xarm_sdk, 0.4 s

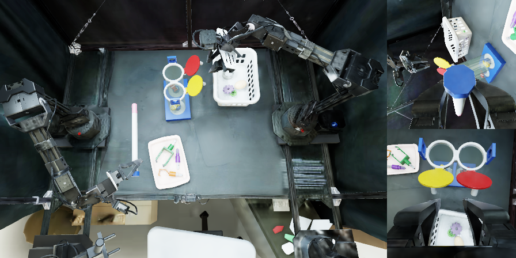R 140 -74 289, -7 52 -85, 99 15 1, 34. L -197 175 239, 53 -79 -30, 2 36 -93, 14. Camera -320 -10 1021, 29 0 -96, -1 -100 0
right.set_servo_cartesian([140.5, -73.8, 288.7, 179.4, -31.9, 98.8])
right.set_gripper_position(483)
left.set_servo_cartesian([-197.2, 175.4, 239.0, -107.7, 11.9, -149.7])
left.set_gripper_position(195)

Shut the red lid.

right.set_servo_cartesian([147.5, -69.4, 232.1, 179.6, -30.5, 94.4])
right.set_gripper_position(493)
left.set_servo_cartesian([-197.3, 175.6, 238.7, -107.7, 11.9, -149.7])
left.set_gripper_position(0)
